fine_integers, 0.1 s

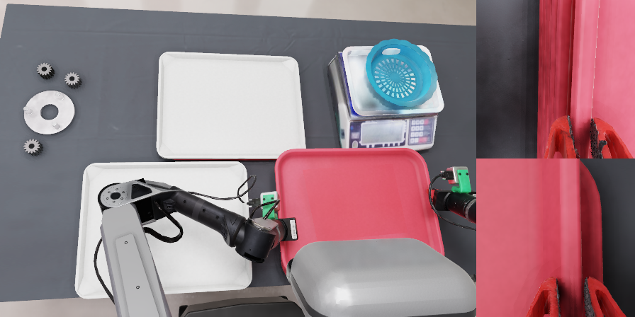R 312 -458 135, 48 -1 -88, -3 -100 -1, 11. L 244 -19 130, 17 -46 -87, -1 -89 46, 9. Camera 183 206 1010, 27 -14 -95, -7 -99 13
31183,-45849,13529,30440,-447,7738,1058,24405,-1915,12982,26543,367,2322,867

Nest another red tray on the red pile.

30147,-46844,12151,30422,-439,7508,0,23459,-3013,11961,26489,310,2201,0
